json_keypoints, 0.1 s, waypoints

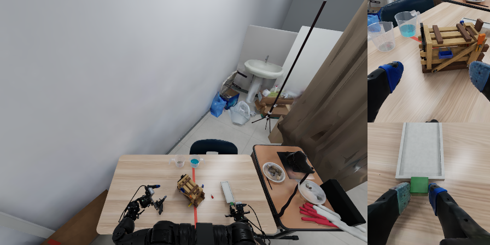R 260 -263 41, 84 15 -52, 17 -98 0, 20. L 282 219 186, 59 -78 -21, -80 -60 0, 76. Camera -109 75 1221, 70 2 -71, 3 -100 1
{"right": {"points": [158.9, -281.0, 103.6, 256.4, -243.5, 41.3, 263.4, -282.6, 41.2]}, "left": {"points": [210.8, 312.7, 210.7, 243.5, 190.1, 185.8, 320.2, 248.3, 186.0]}}

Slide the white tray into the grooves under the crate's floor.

{"right": {"points": [98.7, -273.5, 104.0, 184.0, -216.3, 41.2, 193.5, -233.9, 41.2]}, "left": {"points": [209.7, 312.7, 209.0, 243.0, 190.0, 185.2, 320.0, 249.1, 185.8]}}
